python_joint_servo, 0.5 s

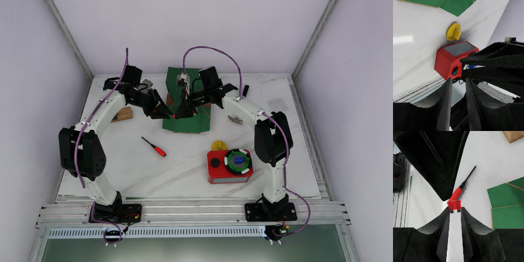R joints 30 115 97 -24 -58 -15, 349 63 205, -10 93 -36, 93 -4 -37, 17. L joints -13 100 87 -50 38 -45, 345 99 213, 21 -68 -70, 30 -64 71, 20. Camera -184 -6 960, 51 -1 -86, -1 -100 0
right.servo_j([0.530, 2.015, 1.697, -0.425, -1.011, -0.256])
right.gripper.move(0.017)
left.servo_j([-0.232, 1.739, 1.525, -0.881, 0.660, -0.787])
left.gripper.move(0.020)

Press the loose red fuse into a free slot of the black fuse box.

right.servo_j([0.530, 2.021, 1.706, -0.423, -1.015, -0.256])
right.gripper.move(0.010)
left.servo_j([-0.254, 1.755, 1.503, -0.813, 0.646, -0.804])
